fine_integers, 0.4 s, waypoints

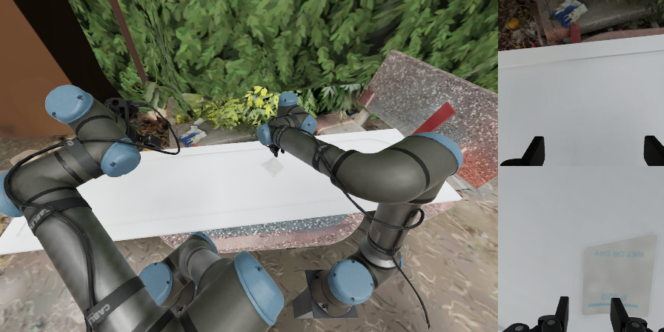R 585 -153 176, -1 0 -100, -56 83 0, 41. L 374 364 430, 51 2 -86, 2 -100 -1, 87. Camera -129 8 911, 65 0 -76, -1 -100 -1
58535,-15279,17634,9229,-29958,-40,4146,37382,36408,42990,-30144,-179,-8288,8721

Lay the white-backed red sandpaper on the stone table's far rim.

57801,-15503,11613,9071,-30008,-42,4085,37382,36408,42992,-30144,-179,-8288,8721
